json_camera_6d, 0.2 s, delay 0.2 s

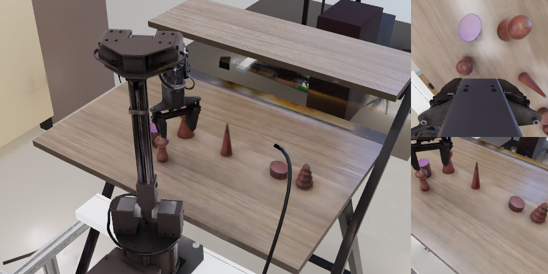R -56 -19 1045, -1 81 58, 90 -25 35, 49. Camera 680, 0 -81 -59
{"arm": {"position": [-0.056, -0.019, 1.045], "rotation": [-0.431, -0.529, 0.731, 0.902, -0.246, 0.354], "gripper": 0.049}}

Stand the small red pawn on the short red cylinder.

{"arm": {"position": [-0.080, -0.024, 1.049], "rotation": [-0.430, -0.524, 0.735, 0.903, -0.248, 0.351], "gripper": 0.050}}
